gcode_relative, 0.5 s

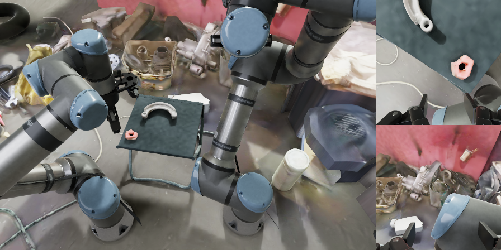R 271 -177 561, 79 -21 -58, -18 -98 11, 88. L 206 203 302, -1 1 -100, -92 -38 1, 56. Camera -341 -3 971, 63 -4 -78, -4 -100 2

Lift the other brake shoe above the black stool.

T2 G91 G1 X1.9 Y-1.4 Z-0.4 A0.0 B0.1 C1.1 S56.8
